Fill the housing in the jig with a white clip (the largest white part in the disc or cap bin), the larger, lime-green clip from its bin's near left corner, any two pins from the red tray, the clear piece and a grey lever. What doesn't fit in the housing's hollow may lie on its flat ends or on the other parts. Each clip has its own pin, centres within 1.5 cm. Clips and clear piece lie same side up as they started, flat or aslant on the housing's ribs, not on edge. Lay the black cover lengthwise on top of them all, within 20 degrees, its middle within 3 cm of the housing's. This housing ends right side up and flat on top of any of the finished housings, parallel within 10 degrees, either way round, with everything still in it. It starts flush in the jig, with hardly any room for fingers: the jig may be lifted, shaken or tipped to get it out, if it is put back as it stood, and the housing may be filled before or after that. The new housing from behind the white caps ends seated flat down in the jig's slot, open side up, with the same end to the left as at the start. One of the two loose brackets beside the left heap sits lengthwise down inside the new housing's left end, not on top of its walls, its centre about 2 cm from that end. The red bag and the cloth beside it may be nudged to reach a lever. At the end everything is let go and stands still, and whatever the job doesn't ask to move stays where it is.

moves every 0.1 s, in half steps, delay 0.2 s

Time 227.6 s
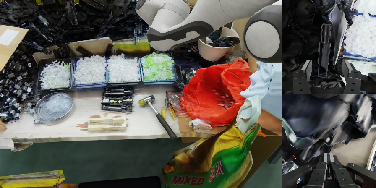C546 R555652460566573520570431522001e575562355 L431619468498599517521517404050e398565342

R500506500
hold
hold
R501496498
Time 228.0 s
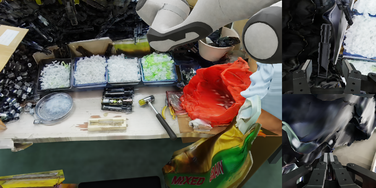C546 R554654461565573519570432522001e575563356 L431619468498599517521517404050e398565342

R502496496
R501498498
hold
hold
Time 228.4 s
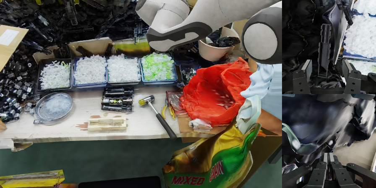C546 R554654461566573519570432522001e575563356 L431619468498599517521517404050e398565342

R495498497500500504499
R488498497498500508499
R482498496496502518499
R479498497495504526499
R479498497492506536499
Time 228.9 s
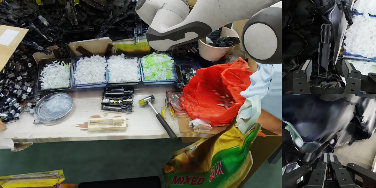C546 R554654460565574519570432522001e575563356 L431619468498599517521517404050e398565342

R478498499491508542499
R485496500494506532499
R484498497495506535499
R479498493494506537499
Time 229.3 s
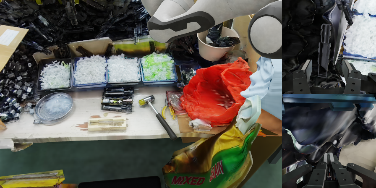C546 R550654460553584512581446521001e579561357 L431619468498599517521517404050e398565342

R483500490497504530499
R485498489496506527499
R485498484497508525499
R487498485500506520499
